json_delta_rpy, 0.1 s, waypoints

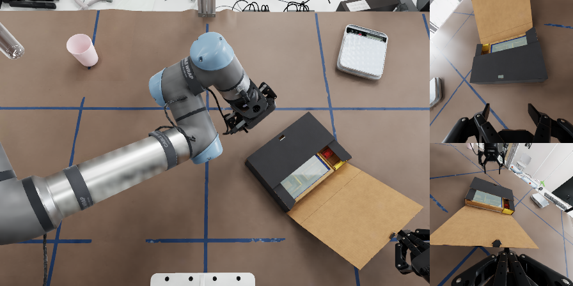R 216 -459 115, 63 8 -77, 55 -74 38, 0. L 523 -155 71, -8 -44 -89, -56 76 -33, 88. Camera 189 -20 792, 35 -1 -94, -1 -100 1

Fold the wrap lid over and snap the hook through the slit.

{"right": {"position": {"x": 50.8, "y": 36.1, "z": 60.1}, "rotation": {"roll": 0.1, "pitch": -0.1, "yaw": 0.0}, "grip": 0.00}, "left": {"position": {"x": 0.3, "y": 0.4, "z": 0.3}, "rotation": {"roll": -0.2, "pitch": 0.1, "yaw": -0.2}}}
